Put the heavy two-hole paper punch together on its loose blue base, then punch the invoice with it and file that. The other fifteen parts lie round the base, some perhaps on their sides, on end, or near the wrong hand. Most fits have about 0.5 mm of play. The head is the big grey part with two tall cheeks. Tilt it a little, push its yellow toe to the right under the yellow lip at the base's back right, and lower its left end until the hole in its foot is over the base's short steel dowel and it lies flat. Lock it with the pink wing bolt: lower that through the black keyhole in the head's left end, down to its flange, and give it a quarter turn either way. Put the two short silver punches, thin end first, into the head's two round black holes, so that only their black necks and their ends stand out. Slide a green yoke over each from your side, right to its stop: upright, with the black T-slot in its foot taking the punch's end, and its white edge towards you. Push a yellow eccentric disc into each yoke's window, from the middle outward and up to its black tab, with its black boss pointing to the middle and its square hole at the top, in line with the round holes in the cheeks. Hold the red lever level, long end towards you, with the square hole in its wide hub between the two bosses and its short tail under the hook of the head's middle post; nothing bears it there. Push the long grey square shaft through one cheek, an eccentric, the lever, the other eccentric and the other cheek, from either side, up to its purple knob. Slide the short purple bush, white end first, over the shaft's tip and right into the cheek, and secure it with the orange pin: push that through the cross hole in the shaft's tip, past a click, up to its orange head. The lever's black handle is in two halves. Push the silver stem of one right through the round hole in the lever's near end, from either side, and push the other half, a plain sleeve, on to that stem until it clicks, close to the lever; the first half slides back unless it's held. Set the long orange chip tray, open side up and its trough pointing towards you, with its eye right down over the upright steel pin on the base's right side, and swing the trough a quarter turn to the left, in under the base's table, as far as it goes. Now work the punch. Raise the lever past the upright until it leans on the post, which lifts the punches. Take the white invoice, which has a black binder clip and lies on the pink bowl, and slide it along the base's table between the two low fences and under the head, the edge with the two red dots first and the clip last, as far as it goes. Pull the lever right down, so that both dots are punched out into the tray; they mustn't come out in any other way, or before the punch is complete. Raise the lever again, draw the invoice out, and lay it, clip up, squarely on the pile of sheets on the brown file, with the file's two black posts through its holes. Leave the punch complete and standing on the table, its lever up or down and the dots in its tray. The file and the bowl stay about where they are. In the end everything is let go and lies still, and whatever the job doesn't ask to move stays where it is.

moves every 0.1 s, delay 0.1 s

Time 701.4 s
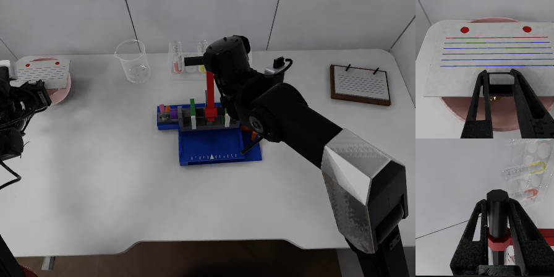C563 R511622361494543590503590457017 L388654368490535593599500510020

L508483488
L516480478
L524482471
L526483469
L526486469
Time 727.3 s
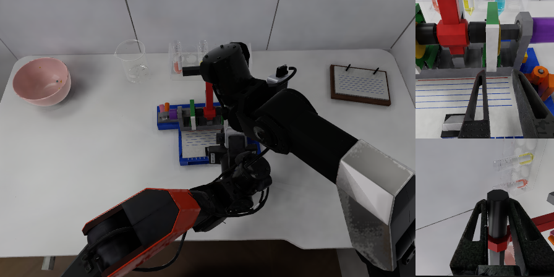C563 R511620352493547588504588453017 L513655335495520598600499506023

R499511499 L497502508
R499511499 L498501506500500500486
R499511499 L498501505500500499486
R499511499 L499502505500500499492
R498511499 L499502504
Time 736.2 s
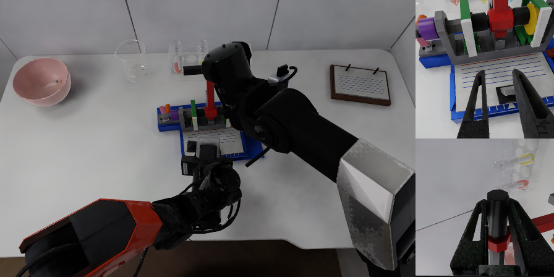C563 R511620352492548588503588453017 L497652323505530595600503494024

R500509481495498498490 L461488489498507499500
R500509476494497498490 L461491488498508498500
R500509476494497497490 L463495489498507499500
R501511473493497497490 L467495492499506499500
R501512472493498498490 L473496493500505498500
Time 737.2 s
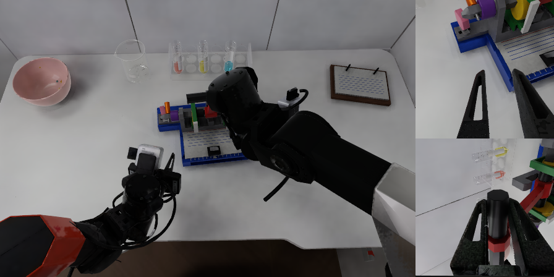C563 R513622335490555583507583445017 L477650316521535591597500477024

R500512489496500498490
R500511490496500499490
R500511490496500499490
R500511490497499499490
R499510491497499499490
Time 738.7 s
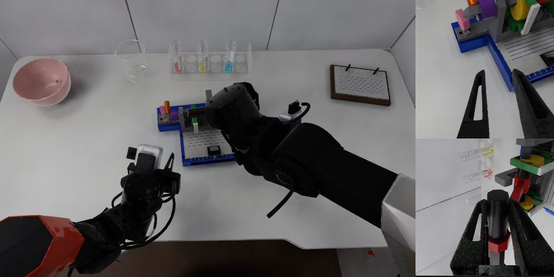C563 R514624330490558581508581442017 L477650316521535591597500477024

R500511496497500499490
R500511495497499499490
R499511493
R499512493497500499490
R499511493
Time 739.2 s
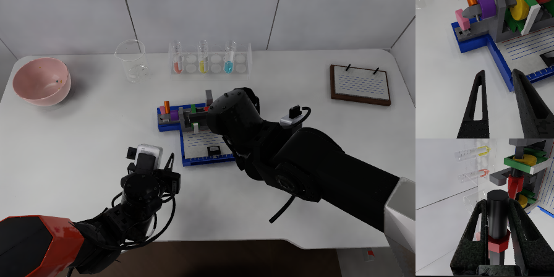C563 R514626328490560579509580441017 L477650316521535591597500477024

R499511493
R499511494
R499510494498500500490
R499510494
R499509495
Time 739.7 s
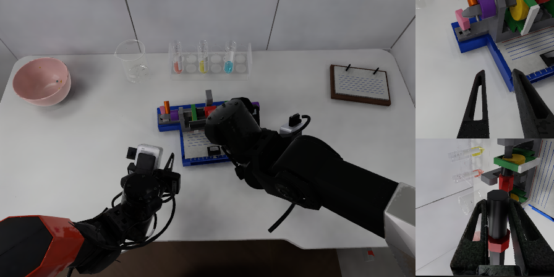C563 R515629325491561578510579439017 L477650316521535591597500477024

R499509496498500500490
R499508496
R499508496
R499508496499501501490
R500507497
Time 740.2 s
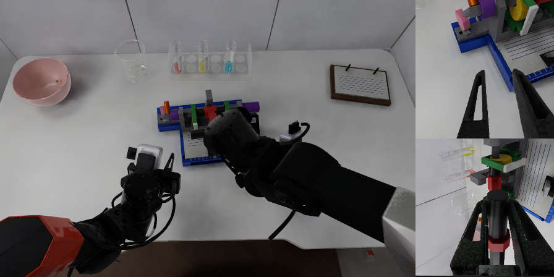C563 R515632322491564577511577437017 L477650316521535591597500477024

R499505498499501502490
R499504498
R499503499
R499502500
R499501500501501502490
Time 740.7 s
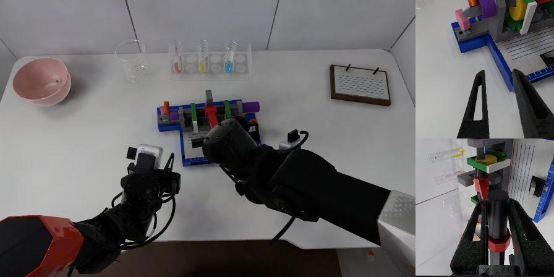C563 R515636319492566574512575435017 L477650316521535591597500477024

R499500500501501503490
R498499501501501503490
R498498501502501503490
R498497501502501503490
R497496500502501504490
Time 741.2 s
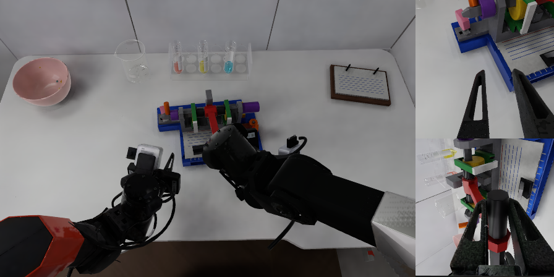C563 R516640317492569572513573432017 L477650316521535591597500477024

R497495501502502504490
R497495500502501504490
R498495500503501503490
R498495500503501504490
R497495500503501504490
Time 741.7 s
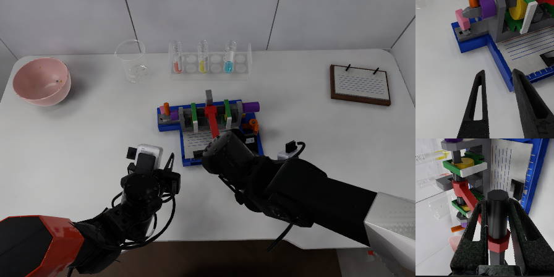C563 R516643316493570571513572431017 L477650316521535591597500477024

R497494500502501504490
R497493500502501504490
R497494500502501503490
R497495499502501503490
R497496499502500503490
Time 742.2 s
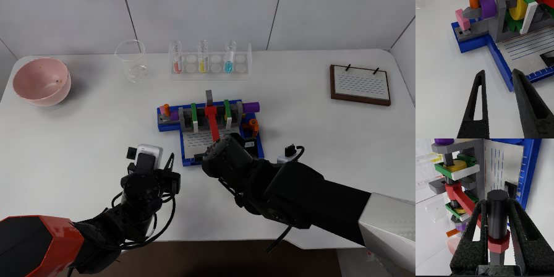C563 R517646315494571570512570430017 L477650316521535591597500477024

R497496500502500504490
R497494500503500504490
R497494500502501503490
R497495499502501503490
R496495499502500503490
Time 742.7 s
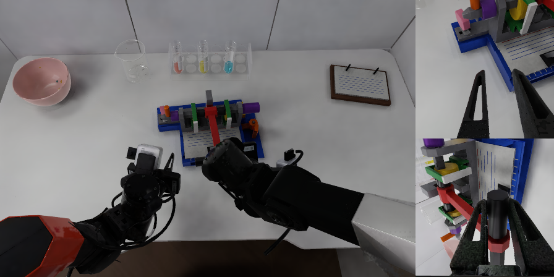C563 R517649314494572569512569429017 L477650316521535591597500477024

R496495499502500504490
R497496498502500503490
R497497498501500503490
R497497498
R496498498
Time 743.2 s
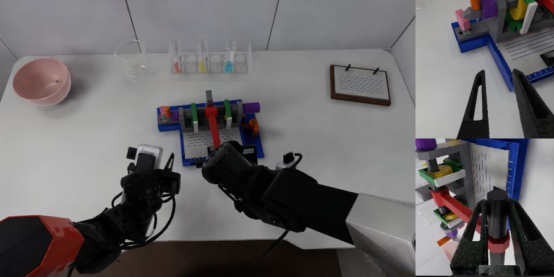C563 R517652314494572569511569429017 L477650316521535591597500477024

R496498498
R497499498500499502490
R497499498
R497499498
R497500497500500503490
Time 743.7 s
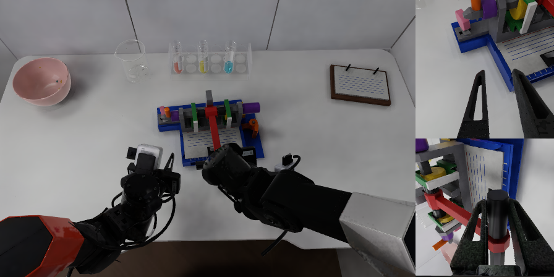C563 R517654314494572569511569428017 L477650316521535591597500477024

R497501497
R497501497
R498502497499499501490
R498505497
R498506497
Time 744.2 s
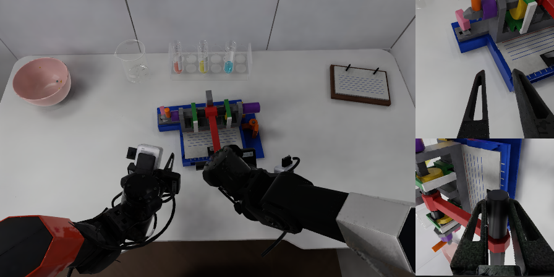C563 R517655314493572569509569428017 L477650316521535591597500477024

R498507497498499501490
R499509497497499500490
R499508497
R498508496
R498508496
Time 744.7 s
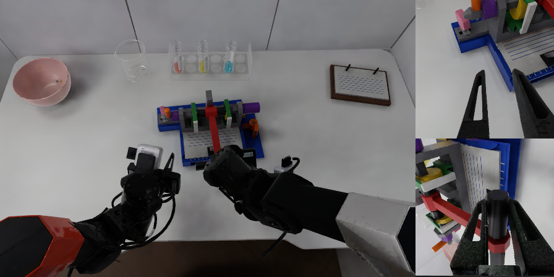C563 R517656314493572569509569428017 L477650316521535591597501477024

R499508496
R499508497
R499508497
R498508496
R498508496
R501500497499499500490
R503492498501499500490
R502479499503498500490
R501467501504498501490
R499457506506499502490
R498452511508500503490
R496454517508500504490
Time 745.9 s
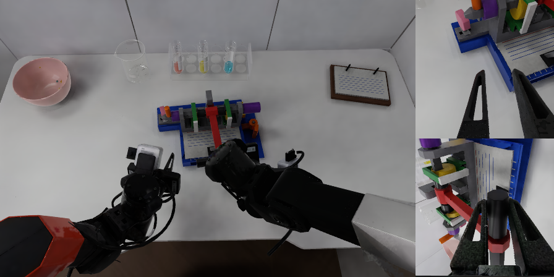C563 R517647315493571570514570430017 L477650316521535591597501477024

R495454522509501505490
R495454527510501505490
R495453532511502506490
R495459537511502506490
R496468539510502504490
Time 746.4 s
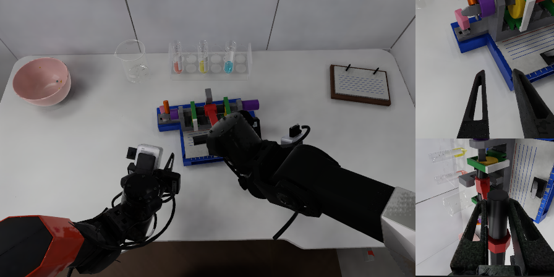C563 R516630324490563577512577438017 L477650316521535591597501477024

R496478540508502503490
R496486539506501502490
R496493539505501501490
R497498538505501500490
R497504537504500500490
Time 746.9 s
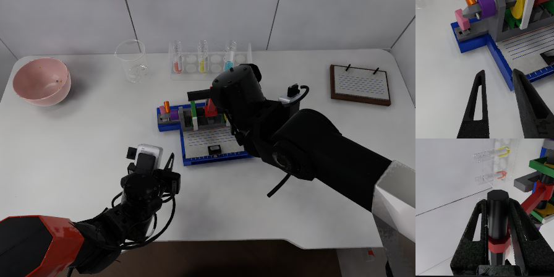C563 R513620342488552585507586449017 L477650316521535591597501477024

R498508534503500499490
R499510523
R499513517501500499490
R499513515
R499514514500500498490
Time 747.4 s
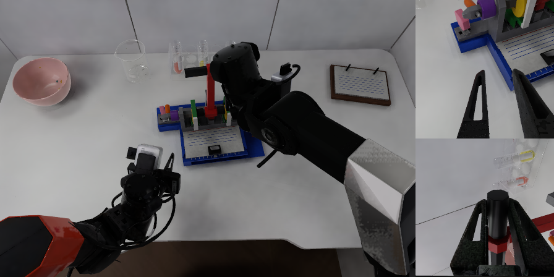C563 R511620354487546588505589455017 L477650316521535591597501477024

R499514512
R500513509
R500512504498500498490
R500512502
R500513503499499497490
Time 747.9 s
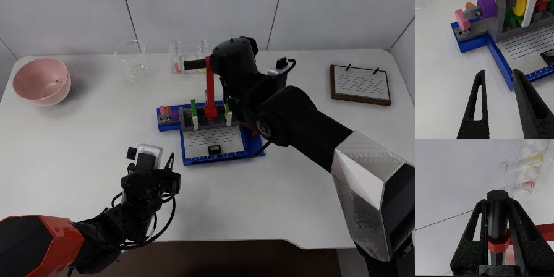C563 R511621358488544589504590456017 L477650316521535591597501477024

R500513505499499497490
R500514505
R500513504498500498490
R500512502498500498490
R500511499497500497490
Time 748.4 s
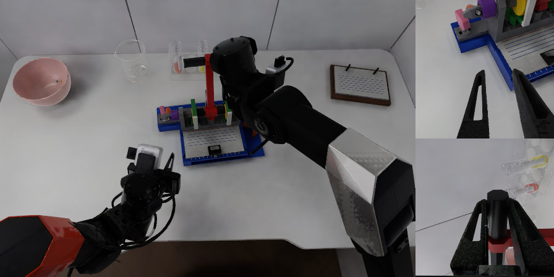C563 R511622361488542590504591458017 L477650316521535591597501477024

R500510498497500497490
R500510498497500497490
R501510498497500497490
R501510498497500497490
R501510498497499498490
